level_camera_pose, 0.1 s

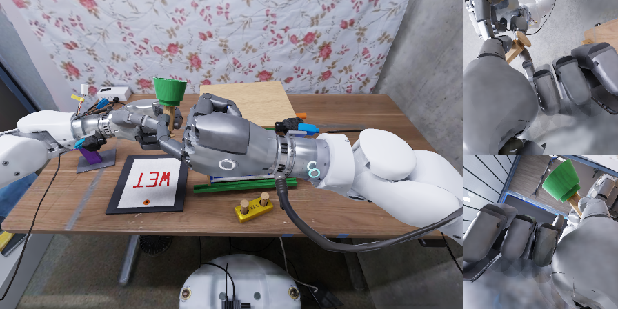R -86 216 280, -53 -12 84, 75 41 52, 31, tips -59 -144 229, -57 -185 231, -20 -142 134, -1 -145 130, 17 -145 120. L -114 242 293, 63 -11 -77, 74 41 54, 14, tips -72 155 213, -73 180 215, -35 150 115, -16 152 116, 7 157 113. Camera 609, -1 74 68, 100 1 0
R479554320447488584575541552031t500500500i500500500m500500500r500500500l500500500 L472561323563489423574541554014t500500500i500500500m500500500r500500500l500500500

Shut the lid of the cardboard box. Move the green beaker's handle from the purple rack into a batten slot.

R477554320446487583574541554030 L472561323563489423574541554000
